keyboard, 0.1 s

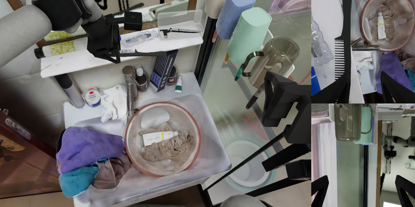R 205 256 179, 2 37 93, -100 2 2, 90. L -114 468 416, 29 96 4, 7 2 -100, 42. Camera 954, -1 88 48, 100 1 0

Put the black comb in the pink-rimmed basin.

R> x1 L> a3 r1 w5
